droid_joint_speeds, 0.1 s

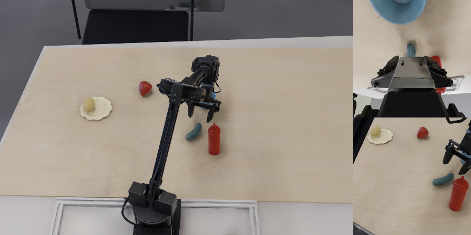R joints -19 42 -18 0 95 0, 333 -111 56, -48 16 -87, -32 -95 0, 49. Camera -647 -79 1139, 67 2 -74, 4 -100 0

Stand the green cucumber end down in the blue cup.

[0.01, 0.03, 0.08, -0.01, -0.04, -0.01, 0.14]
